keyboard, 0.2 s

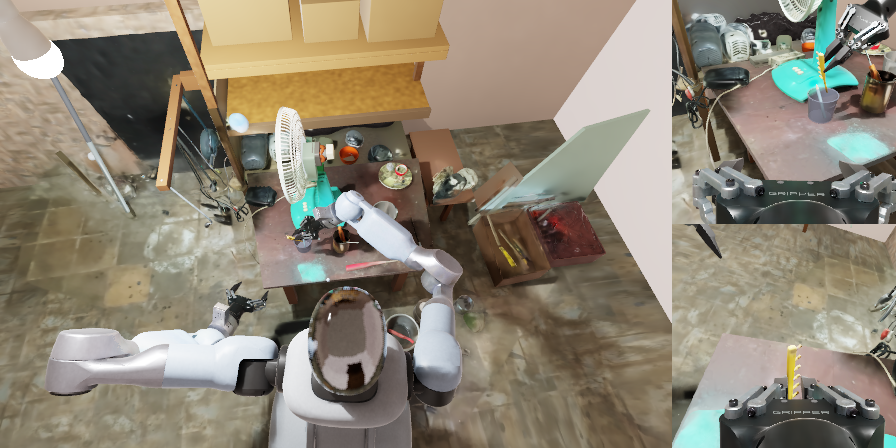R -167 1200 621, -70 71 -2, -26 -23 94, 15. L -297 1217 434, 26 54 80, 95 0 -31, 103. Camera 1353, -1 87 49, 100 1 0

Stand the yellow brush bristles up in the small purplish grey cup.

R> d7 f22 w4 i1 x7
